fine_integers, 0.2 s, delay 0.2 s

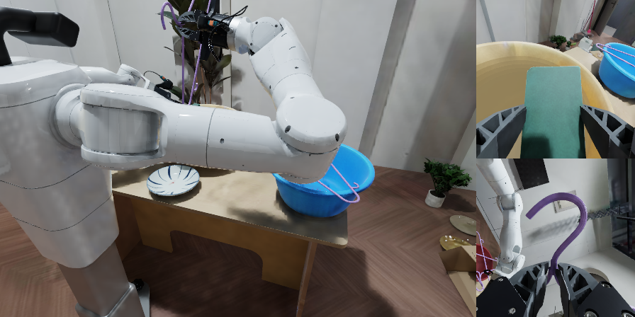R 375 -82 582, 8 99 11, 34 -13 93, 14. L 593 77 238, 52 -63 -57, -65 -73 21, 58. Camera -286 -516 637, 79 33 -51, 38 -92 0
37544,-8223,58151,-4241,-19229,-21725,1354,59315,7731,23826,22968,-7365,10611,5756

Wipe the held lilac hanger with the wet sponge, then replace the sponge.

37540,-8226,58152,-4239,-19233,-21726,0,55607,7153,28303,20003,-7309,11189,1702
